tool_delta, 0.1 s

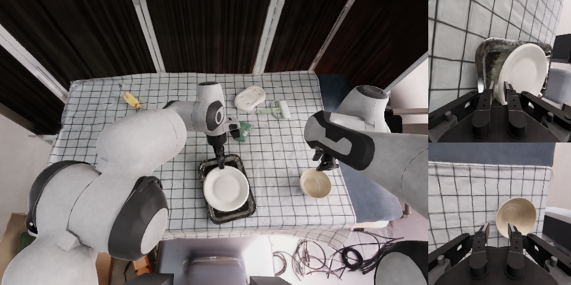R 379 738 254, 0 98 -22, 2 -22 -98, 36. L 24 817 278, 13 83 -54, 20 -56 -81, 18. Camera 854, 0 91 41, 100 0 0

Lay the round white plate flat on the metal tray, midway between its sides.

R500495543501500500501 L501507499498500500506
